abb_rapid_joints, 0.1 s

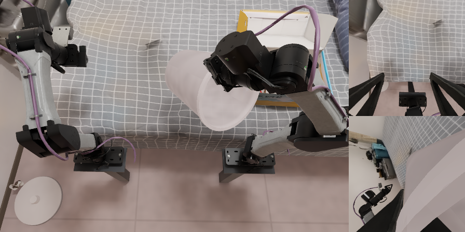R joints 70 76 116 -86 27 103, 161 -92 961, 64 43 -64, -40 -52 -75, 10. L joints 14 74 91 -80 6 11, 270 357 827, 46 1 -89, 2 -100 0, 90. Camera -212 -4 1470, 39 1 -92, 1 -100 0
T_ROB_R: MoveAbsJ [70.1,75.7,116.1,-85.9,26.8,102.8], vmax, fine, tool0;
T_ROB_R: g_MoveTo 10.5;
T_ROB_L: MoveAbsJ [13.8,73.9,90.7,-80.1,5.9,11.2], vmax, fine, tool0;
T_ROB_L: g_MoveTo 89.6;

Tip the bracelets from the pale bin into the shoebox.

T_ROB_R: MoveAbsJ [72.1,76.4,115.6,-86.0,24.9,104.0], vmax, fine, tool0;
T_ROB_R: g_MoveTo 0.0;
